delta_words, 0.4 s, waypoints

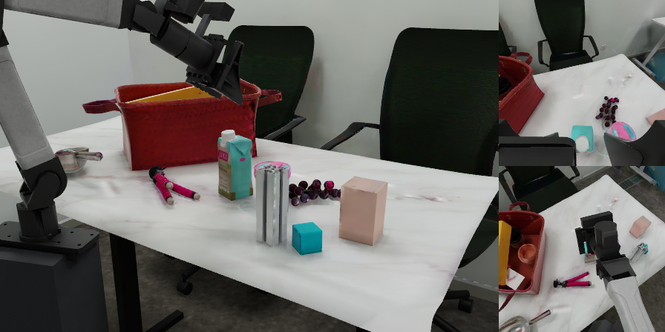R -49 218 1076, 69 54 49, 58 -1 -81, 74. Camera 432, 0 32 95, 100 1 0

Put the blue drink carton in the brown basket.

R down 28 near 6 tipnear 2 cw 2 tipleft 3
